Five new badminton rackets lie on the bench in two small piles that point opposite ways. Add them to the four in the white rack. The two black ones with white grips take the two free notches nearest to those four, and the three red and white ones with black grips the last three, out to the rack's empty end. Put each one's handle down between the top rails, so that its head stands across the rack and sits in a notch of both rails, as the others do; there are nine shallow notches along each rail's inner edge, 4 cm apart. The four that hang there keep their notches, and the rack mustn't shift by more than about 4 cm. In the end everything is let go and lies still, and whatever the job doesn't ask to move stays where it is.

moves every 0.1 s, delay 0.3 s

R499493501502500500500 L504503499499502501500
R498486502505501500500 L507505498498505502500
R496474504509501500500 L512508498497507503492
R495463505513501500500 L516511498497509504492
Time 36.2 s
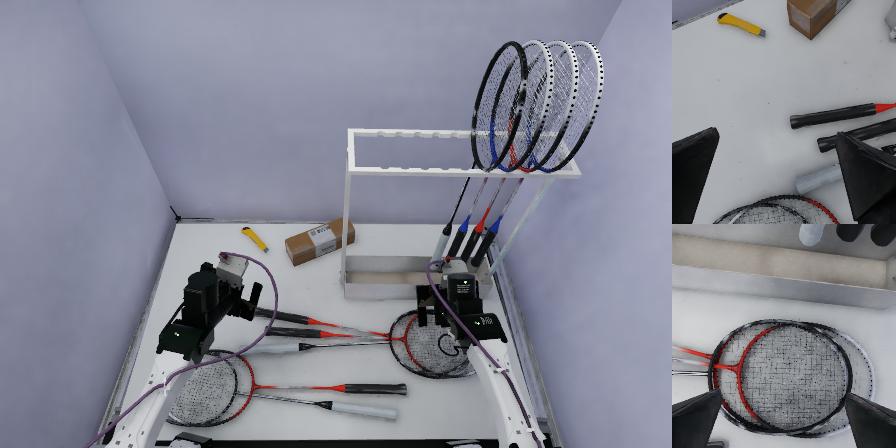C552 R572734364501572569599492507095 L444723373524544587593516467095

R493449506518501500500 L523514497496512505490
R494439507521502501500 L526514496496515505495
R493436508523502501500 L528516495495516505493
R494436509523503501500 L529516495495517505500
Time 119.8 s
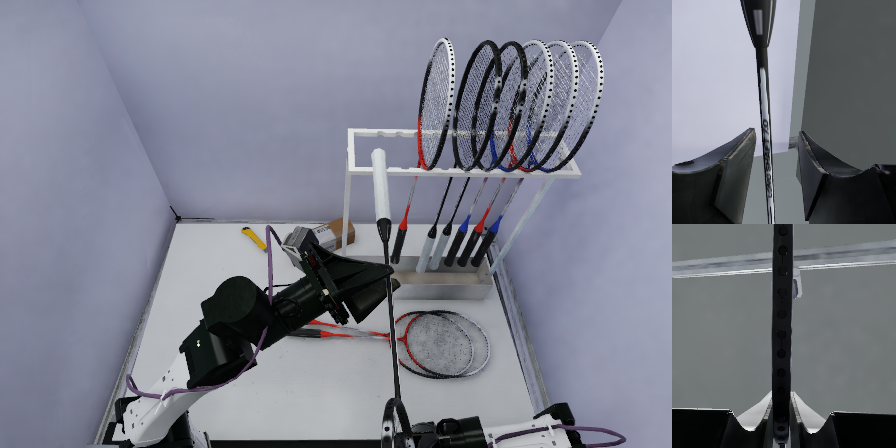C552 R521624260473417452595469499008 L521615318585473546467406505034

hold
L498498500
L498497500
L498497500
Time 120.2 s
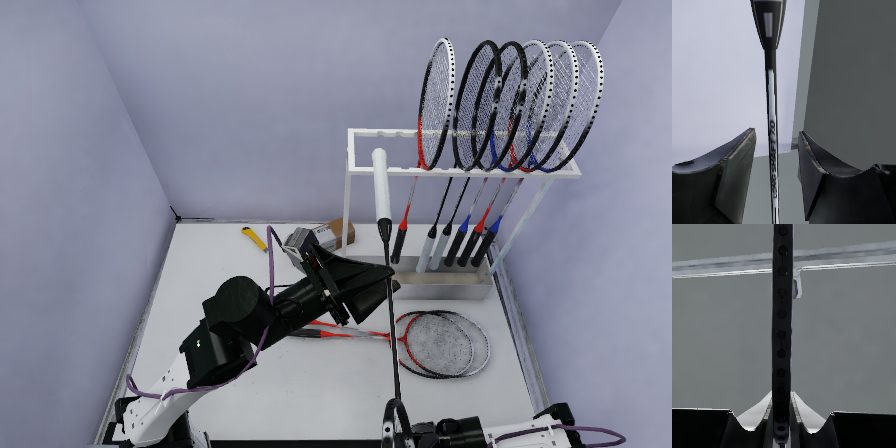C552 R521625260473417452595469499008 L522616318585475546469405505034

L492497497501500499505
L486498493501500498505
L479502489501500499509
L472503485501500498506
R506503499500502502493 L468499483502500496500
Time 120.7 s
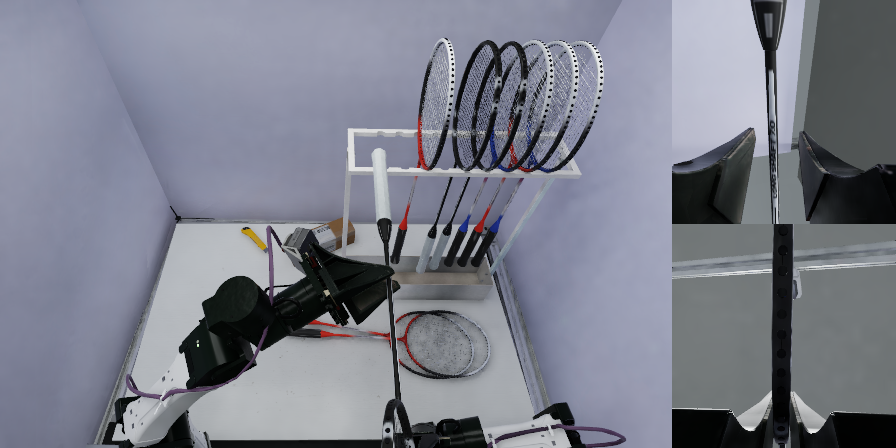C552 R521625260473417452595469499008 L521616318585475546470405506039

R513506499499503505493 L470498483502500496500
R521513497499503508493 L478498486502500496500
R527518497498504510493 L486499489502500497500
R532522497497504511493 L496501495
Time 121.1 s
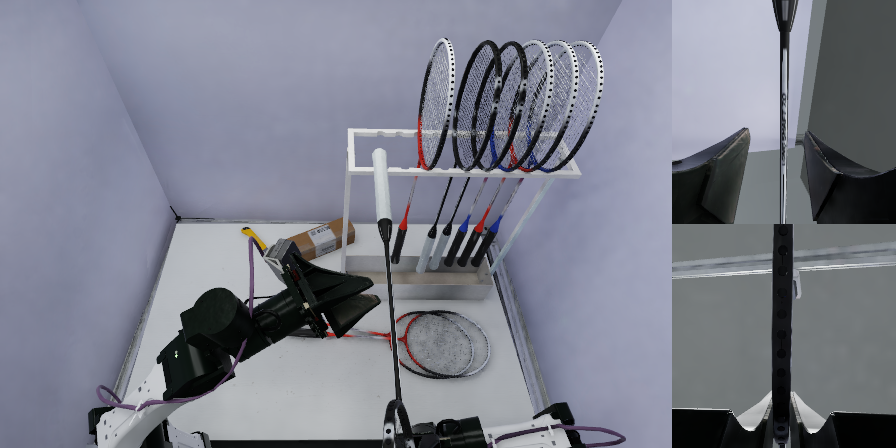C552 R522625259473417451595470498008 L512619314586477546471404506044

R534523497497504511493 L502502499
R533521500496505510493 L505501500
R530518502496505509493 L505501500
R528513504497506509493 L504500500
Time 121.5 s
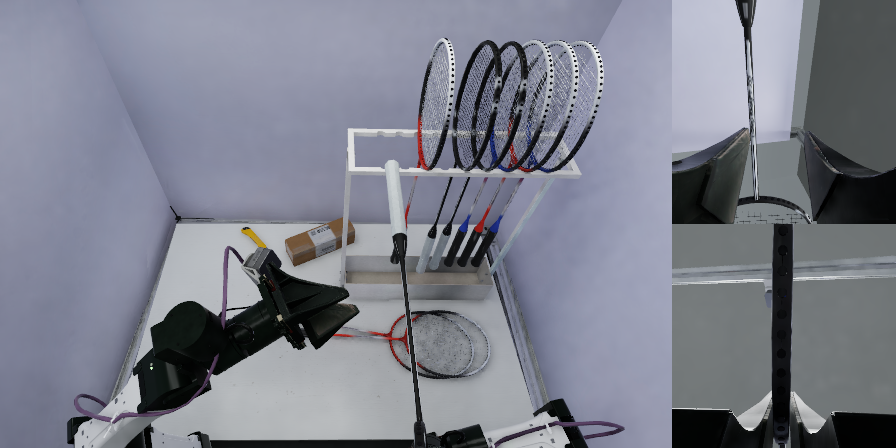C552 R531633255481416450598479498008 L507619312585475546469405506044

R526511504498507509493 L504499500
R525499505499506511493 L502499499
R525488505500505512493 L501498499
R520476504500504512493
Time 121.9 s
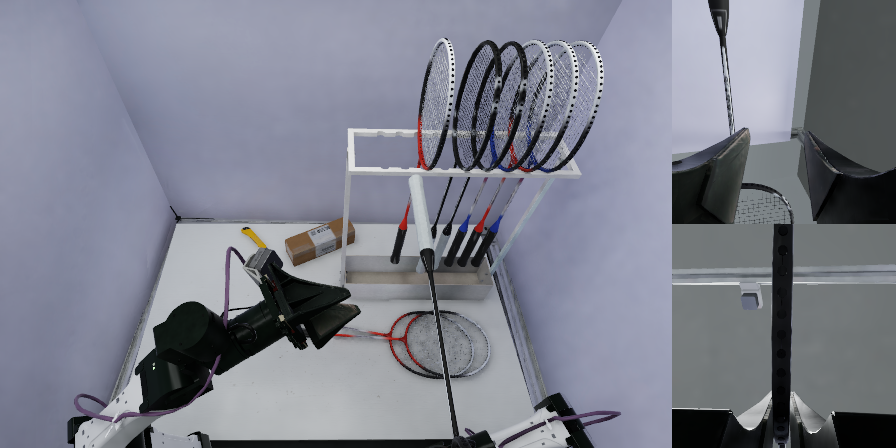C552 R539637254487414451599487496008 L508620312585475546469405506044

R516470502500502511493
R511471500500501509493
R503478499500501506493
R498483498501501503493
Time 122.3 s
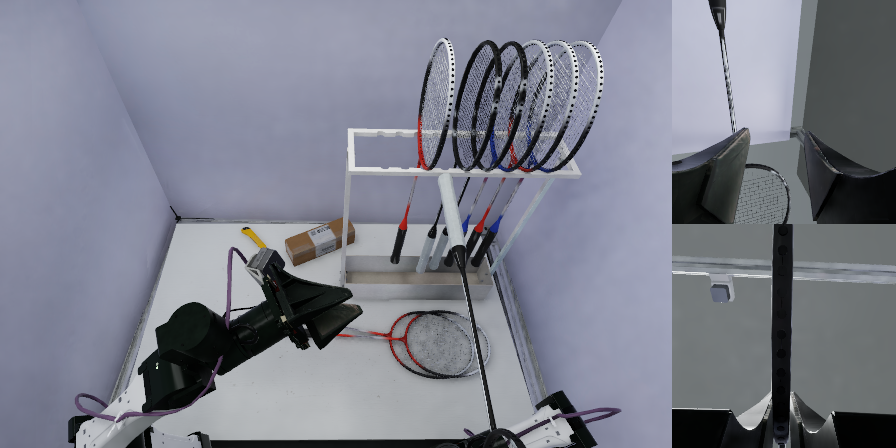C552 R547631256497412452600500493008 L508619311585474546468405505044

R497485499501500502493
R498486499
R498489500501500501493
R498490500
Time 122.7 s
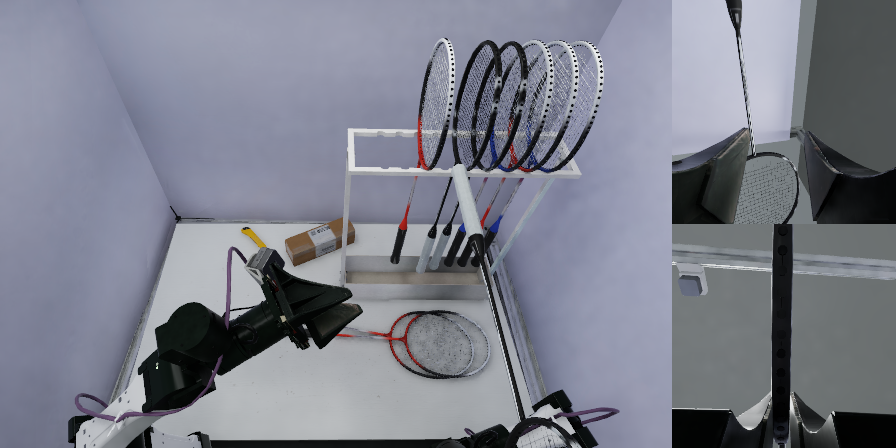C552 R549625256503412453599507493008 L508619311585474546468405504044

R497490500500500500493
R496490500
R496491500500500500493
R494494500
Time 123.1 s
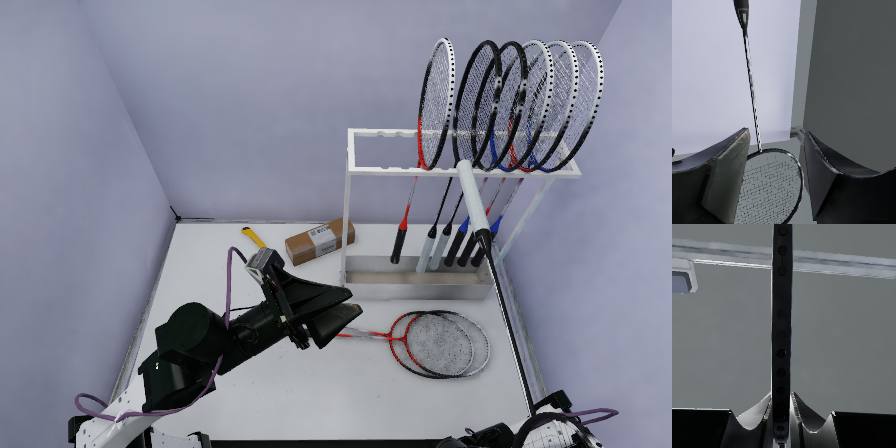C552 R551622256506411454599511492008 L508619311585474546468405504044

R494496500
R494497500
R495497500
R496497500
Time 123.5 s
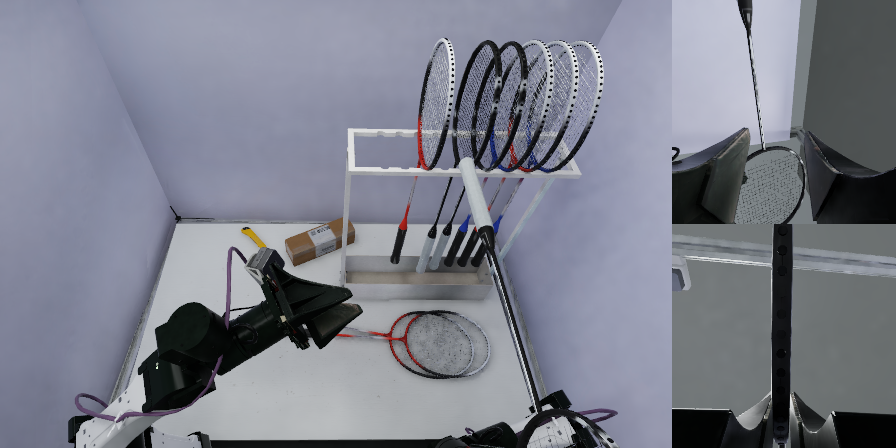C552 R551620256507411454599512492008 L508619311585474546468405504044

R496497500
R496498500
R495499500
R494500499501499497493
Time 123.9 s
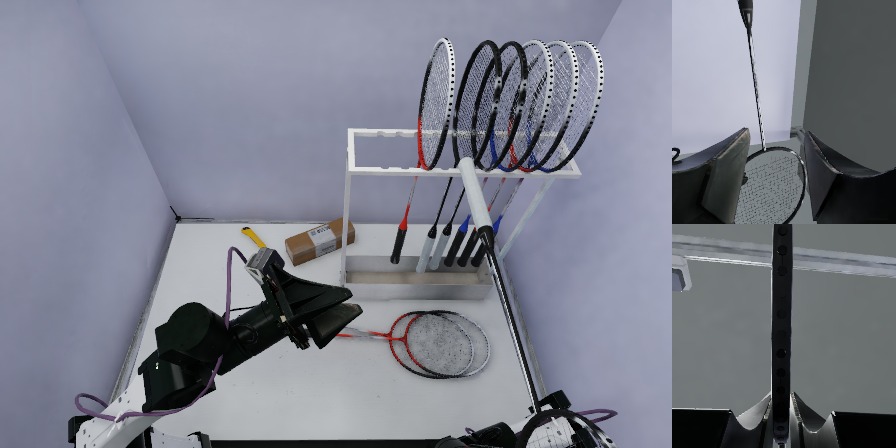C552 R551620257508411455599513492008 L508619311585474546468405504044

R495500498501499497493
R496500498
R498500499
hold
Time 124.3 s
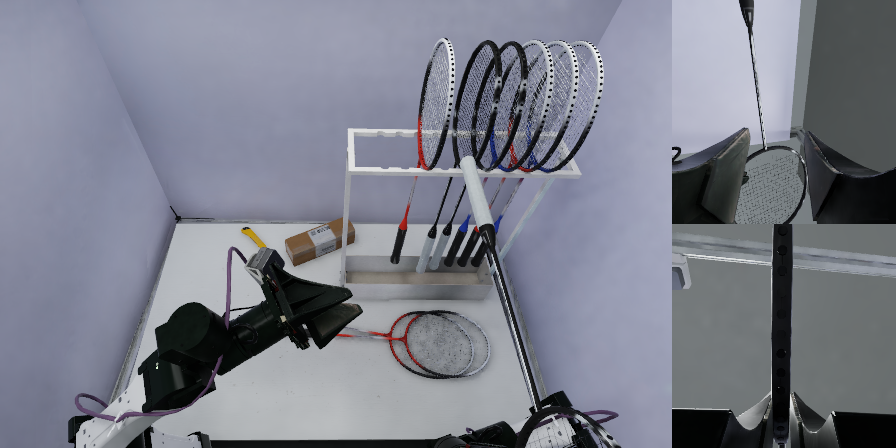C552 R550620257507411454599512492008 L508619311585474546468405504044

hold
R502500500
R503500500
R502500500
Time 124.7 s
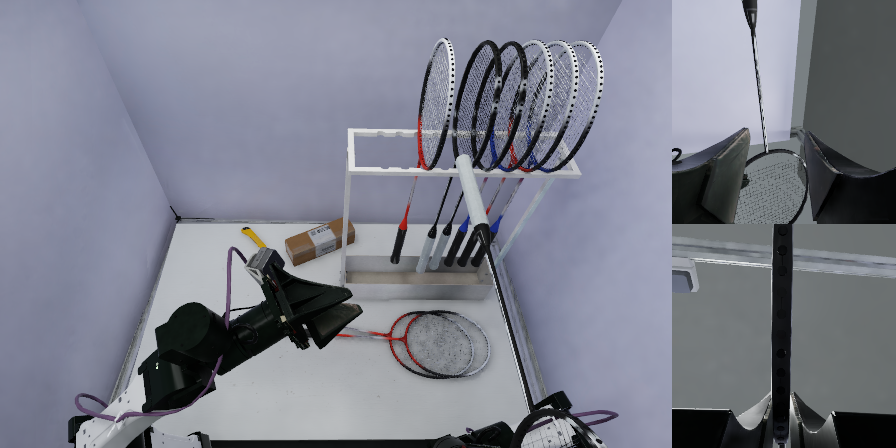C552 R549620256505411454599510492008 L508619311585474546468405504044

R502500501
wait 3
R502494503499499501493 L503506499503502504500
R501488507498498501493 L506512498506504507500
R503481512496497501493 L508520500510504511500
R501478515496497500493 L510526502512505514500
R499478518495496499493 L510532505513505516500
R497477521493497498493 L509534506514505516500
R495477523492496497493 L510536506514506517500
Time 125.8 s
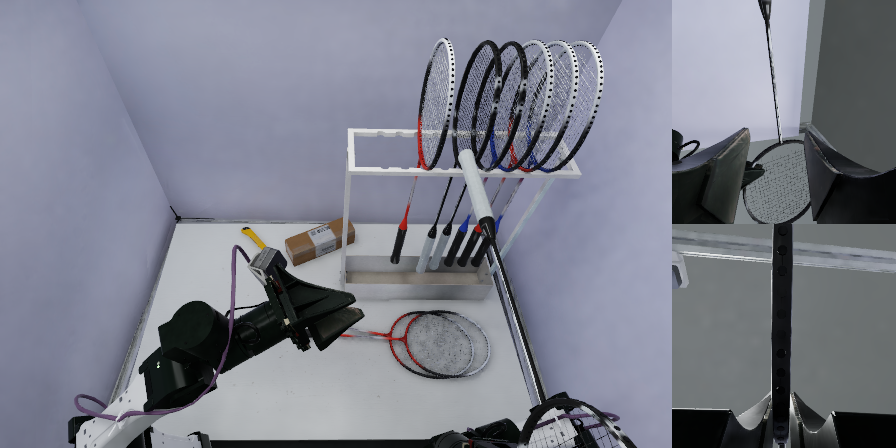C552 R552615259509411455599514493008 L510623312588478543475403500044

R493477525491496496493 L509536506515506517500
R491477527490496495493 L506533506515506516500
R490477527490496495493 L508536508515506515500
R489477528489495495493 L509539510514506516500
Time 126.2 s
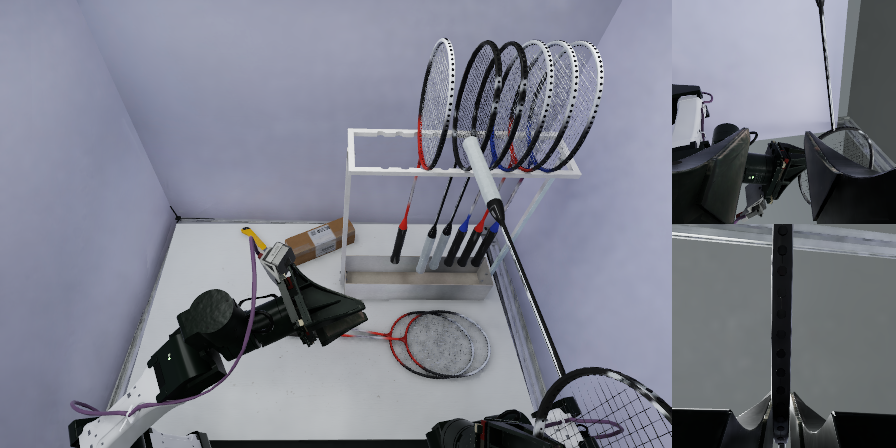C552 R555608264513410458598517493008 L513633314592487537490401490044

R488477528489495495493 L509539511514507516500
R486478529488495494493 L507537511514507515496
R486478530488496494493 L508538513514507515500
R485479530488496494493 L509542514513507515500
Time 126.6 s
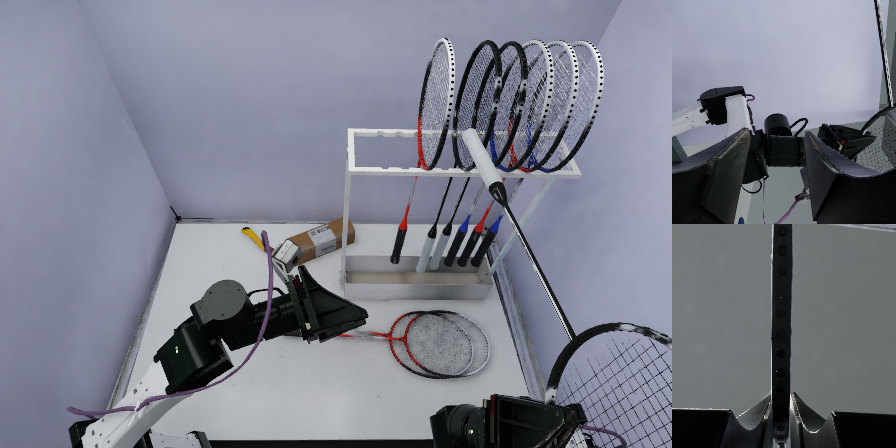C552 R557600270515408465598518493008 L514643317595496532503403477044

R486479531488496494493 L510542515512507515500
R484480531488495494493 L508542515512507514500
R483480532488495493493 L507541515512507514500
R483480532487496493493 L506541516512507514500
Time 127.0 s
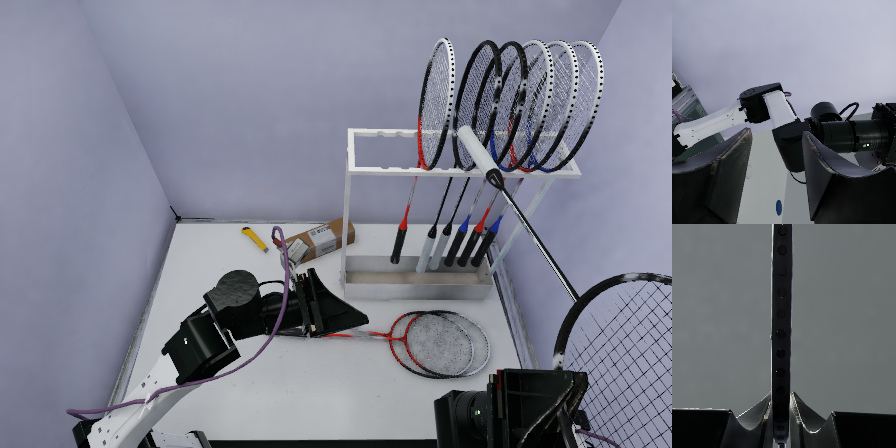C552 R558594277516405472598518493008 L515652320596504527514407465041

R482481533487496493493 L505540516512507513500
R482481534487496493493 L505541516512507513500
R482482535486496493493 L504541516512508513500
R481483536486496493493 L504540517512508513500
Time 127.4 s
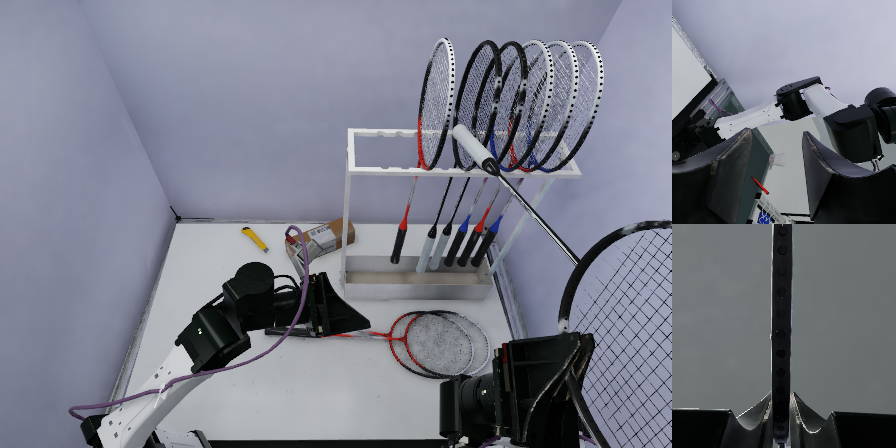C552 R559587284516403481598518493008 L517662324596513523523414454041

R480483537485496493493 L503540517511508512500
R480484539485496493493 L502541517511508512500
R480485541484496493493 L501541516510508512500
R479487543483496493493 L501540516511508512495
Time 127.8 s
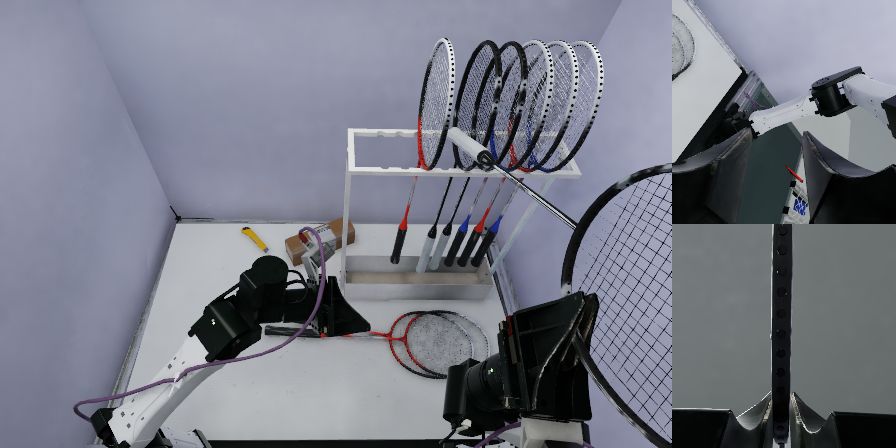C552 R559580292516402491598516492008 L518674328595523518530424443041

R480489545482496493493 L501541516510508511495
R482491545482496494493 L500542517510508511500
R483493545483496495493 L500541517510508511500
R482496544485496495493 L500540517510509511500
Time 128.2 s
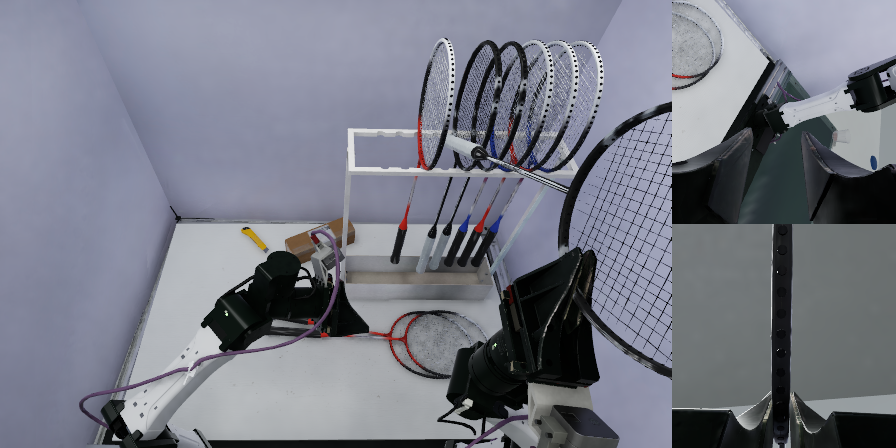C552 R559575301515401502599515491008 L518683331594531516533432434036

R481498544487496496493 L499540517510509511500
R483501543489496496493 L498541517509509511500
R484502543490495497493 L498541517509509511500
R486505545491495497493 L498541516509509511500
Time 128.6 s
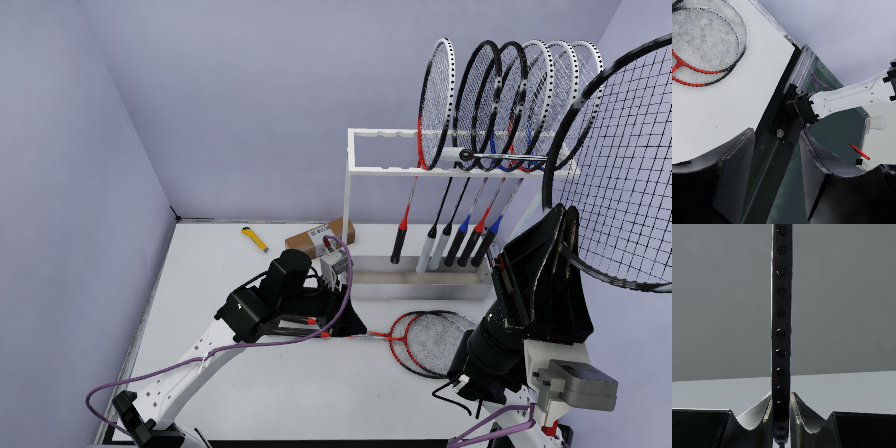C552 R557573312514402516599512490008 L518693335591538513535443426036

R488506546492495498493 L497541516508509510500
R490509547492495498493 L496541516508509510500
R492511547492495498493 L496541517508509510500
R493515547492494498493 L496540517508509510500
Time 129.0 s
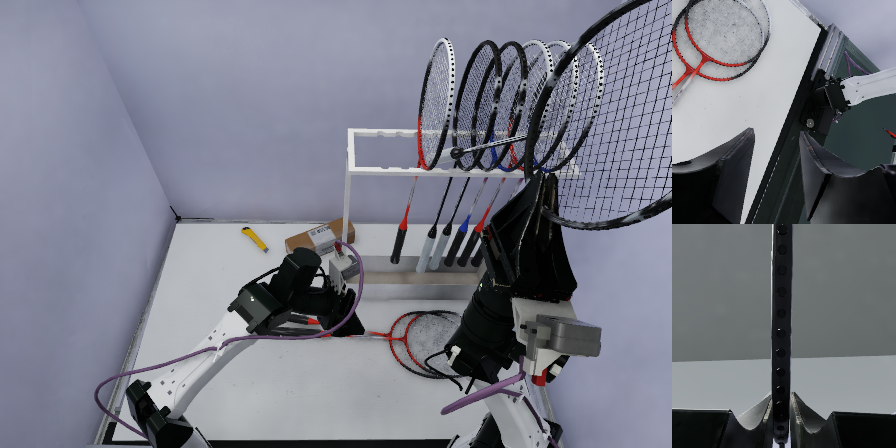C552 R556573326513404524599510489008 L518705340588547510534455417036

R495518545492494498493 L496541517508509511500
R494522545492494498493 L495541518508508511495
R493525546491494498493 L494542519508508511495
R496526541491494498493 L493541519509508511500
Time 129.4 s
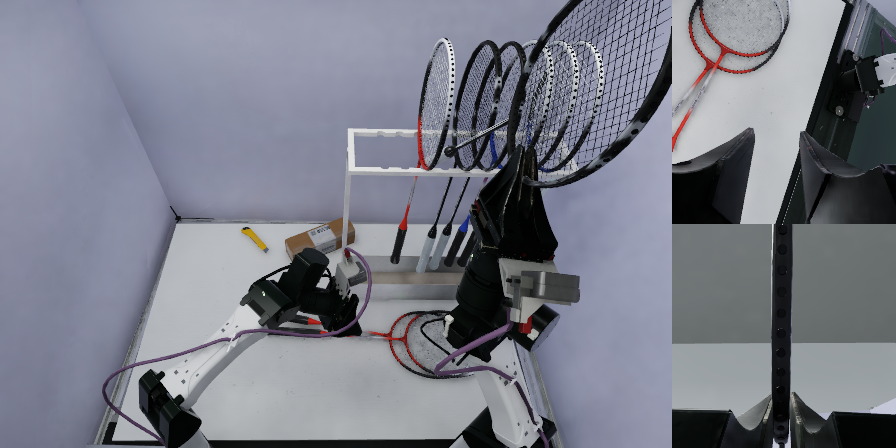C552 R556576338511405531599508489008 L518713343584553508530464412036

R500524534493494499493 L492542519509508511500
R502524529493494499493 L492542519508508512500
R503523525494493500493 L492542520508508512500
R502513512498494500493 L492532516505505509500
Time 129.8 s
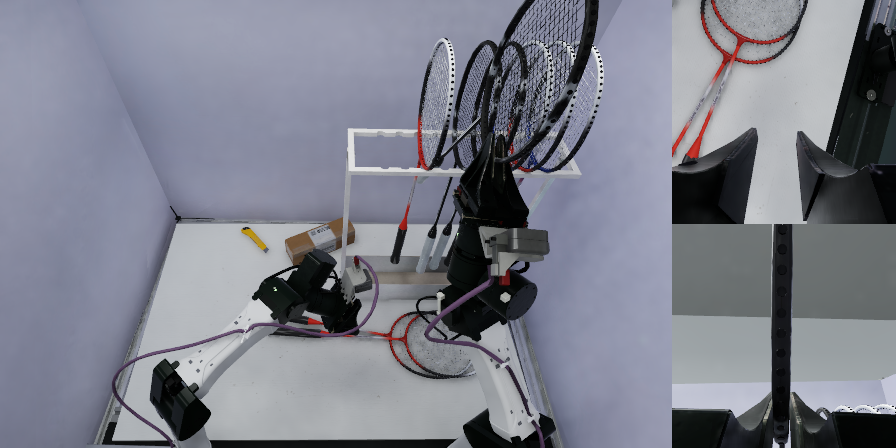C552 R554586356508411544599504490008 L518723347580560506525476406032

R501514511498494499493 L492530516506505508500
R501515513497494499493 L491528516507506508500
R501512509498495499493 L493525513505505507500
R501515513496495499493 L492532515504505509500
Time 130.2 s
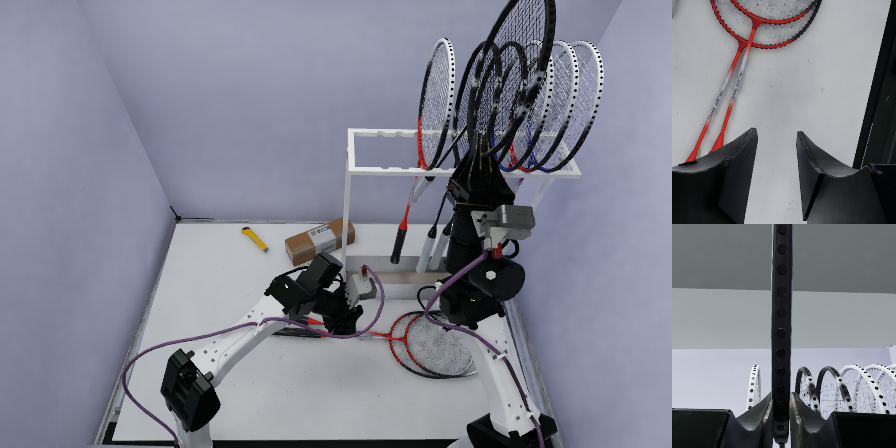C552 R556594366507415553600503493008 L517732351575566505520485403032

R499519515495495498493 L492535516504505509500
R499515511496496498493 L492529513503504508500
R500518514494496498493 L491531515504505508500
R499519515493496499493 L490532516505506509500
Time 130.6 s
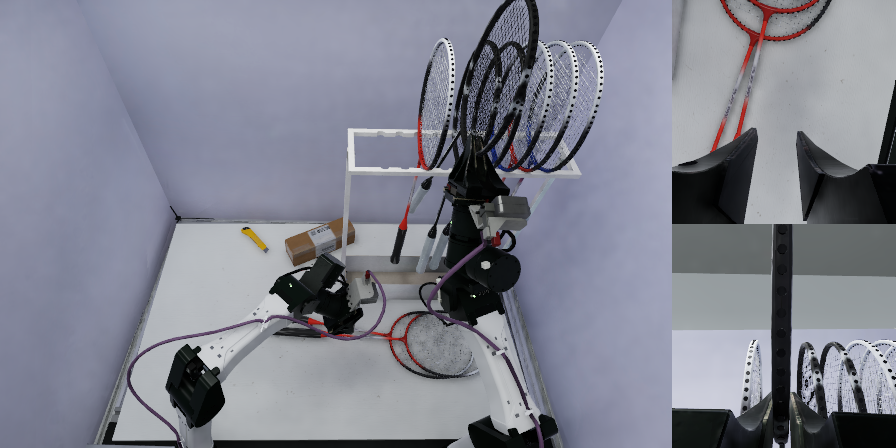C552 R557602374505421561600502495008 L516739355570571506514493401032

R500514509496496499493 L491528513504505508500
R500519514493496499493 L491532515504505509500
R499520517492496499493 L491533515505506509500
R499513511495497500493 L491527513504505507500
